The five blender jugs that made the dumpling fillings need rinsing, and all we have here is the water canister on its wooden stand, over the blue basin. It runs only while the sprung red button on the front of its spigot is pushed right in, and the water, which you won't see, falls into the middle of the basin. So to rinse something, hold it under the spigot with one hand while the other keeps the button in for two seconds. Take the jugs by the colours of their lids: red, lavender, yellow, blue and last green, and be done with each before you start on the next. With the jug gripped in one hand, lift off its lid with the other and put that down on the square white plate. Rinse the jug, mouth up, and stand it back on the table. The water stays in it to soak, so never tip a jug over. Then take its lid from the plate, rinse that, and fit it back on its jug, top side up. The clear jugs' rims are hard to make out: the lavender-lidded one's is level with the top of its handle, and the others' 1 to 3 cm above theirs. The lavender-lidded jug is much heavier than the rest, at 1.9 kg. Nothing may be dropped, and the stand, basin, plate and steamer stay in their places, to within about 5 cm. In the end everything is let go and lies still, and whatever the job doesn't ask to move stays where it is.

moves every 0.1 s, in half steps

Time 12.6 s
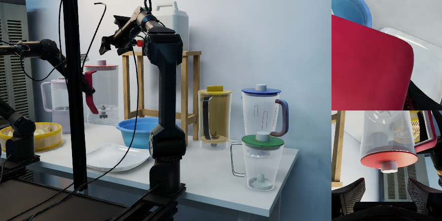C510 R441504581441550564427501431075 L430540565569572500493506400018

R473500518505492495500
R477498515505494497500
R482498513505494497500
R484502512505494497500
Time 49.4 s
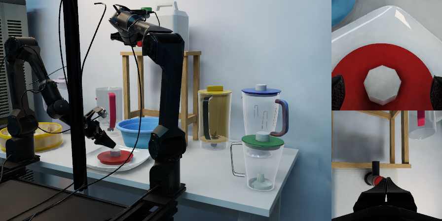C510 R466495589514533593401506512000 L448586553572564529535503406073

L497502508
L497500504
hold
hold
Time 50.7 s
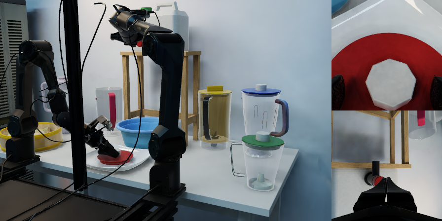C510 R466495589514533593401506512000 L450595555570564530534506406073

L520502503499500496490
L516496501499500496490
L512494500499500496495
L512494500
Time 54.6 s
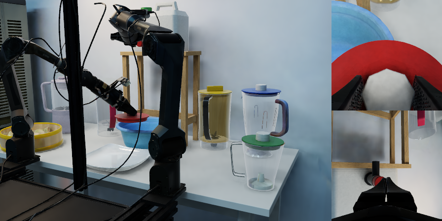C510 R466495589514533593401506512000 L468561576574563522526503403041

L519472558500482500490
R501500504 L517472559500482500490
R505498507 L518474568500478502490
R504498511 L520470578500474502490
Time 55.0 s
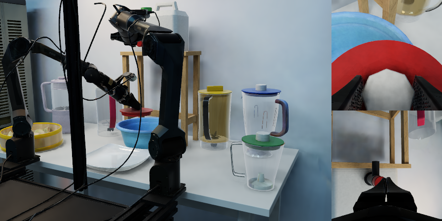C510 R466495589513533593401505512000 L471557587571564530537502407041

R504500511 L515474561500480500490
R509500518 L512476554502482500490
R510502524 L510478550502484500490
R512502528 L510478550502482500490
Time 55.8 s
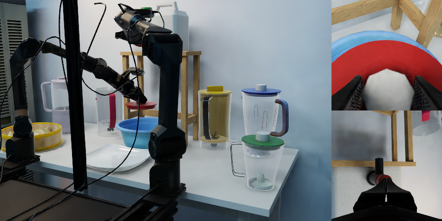C510 R470494594513533593401504513000 L474553600565563541552503414041

R508504524501498496500 L503486519502494500490
R507504521 L501486516
R507504521 L500488512
R510504524 L501488508
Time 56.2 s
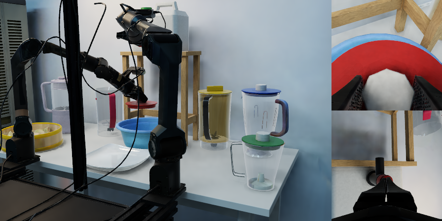C510 R471494596512533594401504512000 L474553602564563543553503415041

R508504524 L501490506
R507504519 L501490504
R506504515 L499490504
R506504515 L499490504
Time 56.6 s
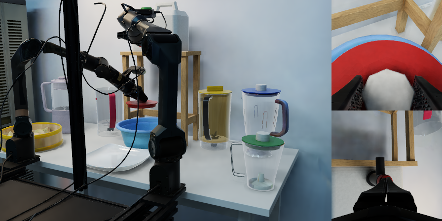C510 R471494597512533594401504511000 L475552603564563543553504416041

R506504513 L500494502
R504504511 L500496500
R504506511
R504506511
R505504509
R505504509
R505504509
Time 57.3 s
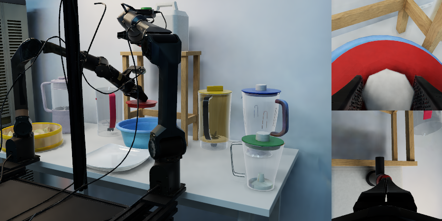C510 R471494597512533594401504511000 L475552603564563544554504416041

R505504509
R505504509
R505504509
R505504509
R505504509
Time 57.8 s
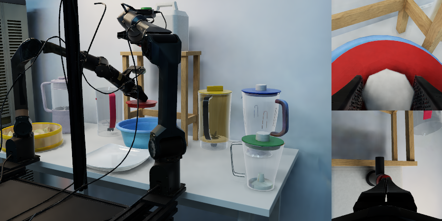C510 R471494597512533594401504511000 L475552603564563543554504416041

R505504509
R505506509
R505506509
R505506509
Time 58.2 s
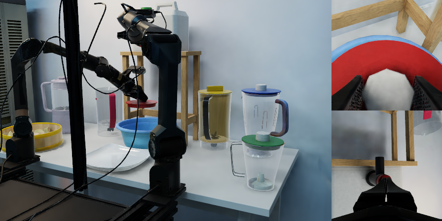C510 R471494597512533594401504511000 L475552603564563543554504416041

R505506509
R505504509
R505506509
R505504509
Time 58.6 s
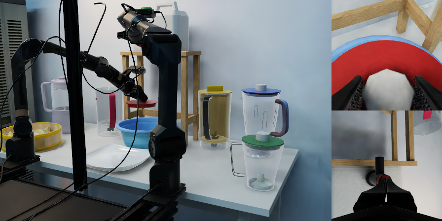C510 R471494597512533594401504511000 L475552603564563544554504416041

R505504509
R505506509
R505506509
R505506509
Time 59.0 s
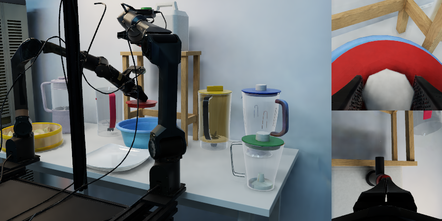C510 R471494597512533594401504511000 L475552603564563544554504416041

R505506509
R505504509
R505506509
R505506509
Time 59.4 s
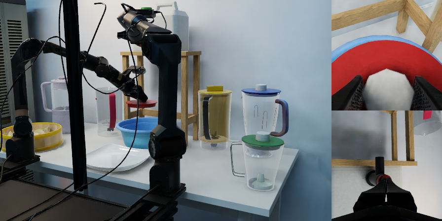C510 R471494597512533594401504511000 L475552603564563544554504416041

R505506509
R505504509
R505504509
R502506502
R499506496
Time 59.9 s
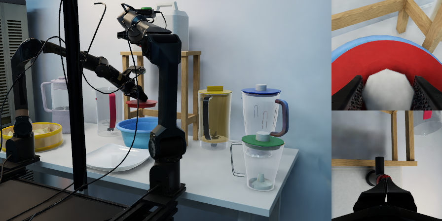C510 R471494597512533594401504511000 L475552603564563544554504416041

R491506482
R483508469
R476508458 L487494506498496500490
R479506450 L475490514498492502490
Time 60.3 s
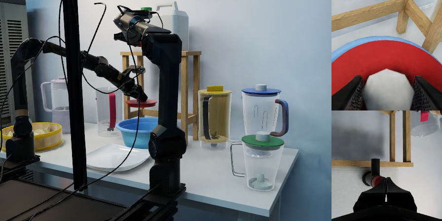C510 R468495595512532594401506510000 L474551603564563544554504416041

R487502455 L454484525495486503490
R492498460 L434480532493482505490
R499498469 L439486529493484505490
R502500474 L435488526493484507490
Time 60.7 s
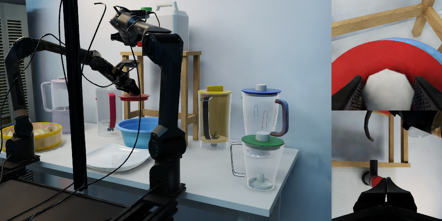C510 R466495591512532594401506511000 L465546609560564549562503421041

R503500478 L431490528493484507490
R503498480 L422488532491482507490
R505498483 L440496523493486507490
R505498483 L439494525491486507490
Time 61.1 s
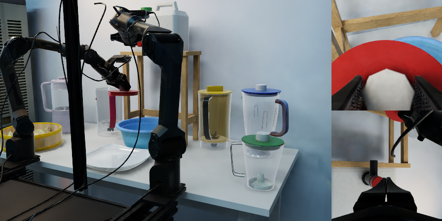C510 R466495591513532594401507511000 L454542614553566552569502428041

R505498483 L437492529491486507490
R504498486 L428484535491484507490
R504500490 L445484526493488503490
R501502496 L449482528495486503490
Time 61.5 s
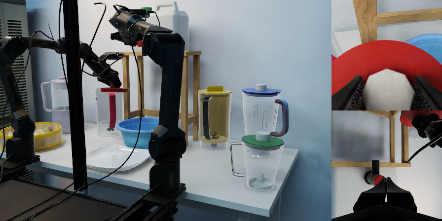C510 R466495589513532594401506512000 L443539619546570554575501434041

L445482538493484503490
L438478547493482503490
L452484535495488503490
L463488543494490501490
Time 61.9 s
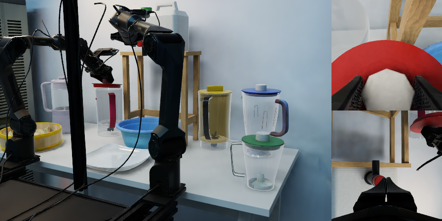C510 R466495589513532594401506512000 L434535626540572557581501442041

L469490558494488499490
L468490572492486499490
L479502557492490501490
L491508559490492500490
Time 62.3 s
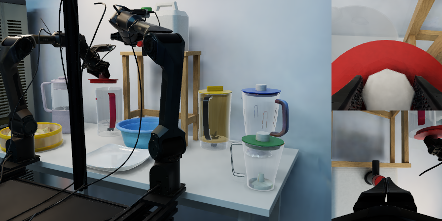C510 R466495589513532594401506512000 L428532636536572559586499448041

L499510569490492498490
L506510578490492496490
L505512561492494497490
L508514552494500501490
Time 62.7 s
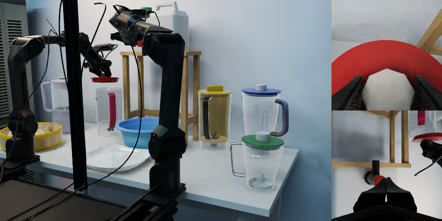C510 R466495589513532594401506512000 L428532647535573559588496453041

L509516546495504505490
L512516542497506508490
L509518536497506508490
L508518530497506506490
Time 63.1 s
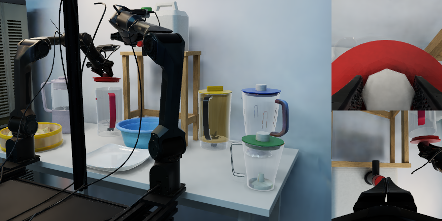C510 R466495589513532594401506512000 L429532654534574558587499451041

L506516523497504506490
L507516519497504506490
L507516517497504506490
L507516519499504506490
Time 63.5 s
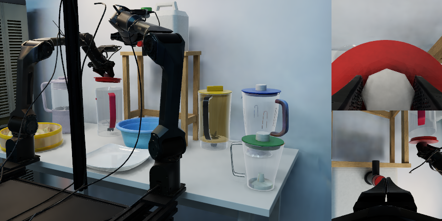C510 R466495589513532594401506512000 L430533657533575557586501449041

L505518521499504506490
L503516517499504506490
L502516511
L501514506
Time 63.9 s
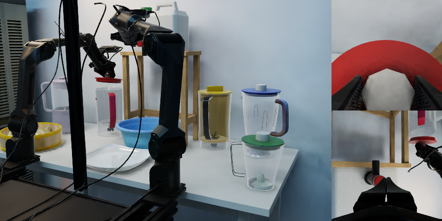C510 R466495589513532594401506512000 L431533659533575557585503448041

L499514504
L499514504
L499514504
L500512502
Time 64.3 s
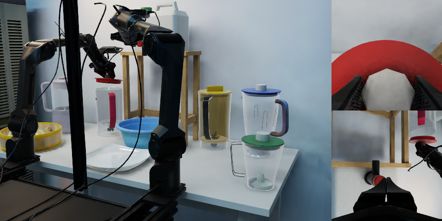C510 R466495589513532594401506512000 L431534659532576557585503447041

L500508502
hold
hold
hold
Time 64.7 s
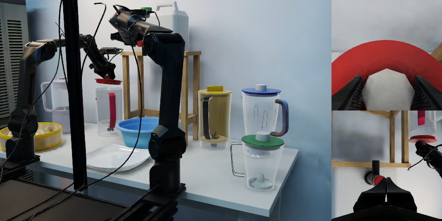C510 R466495589513532594401506512000 L430535660532576556585503447041

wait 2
L500510500
L498522500
L498530500
L500530502
L505526505
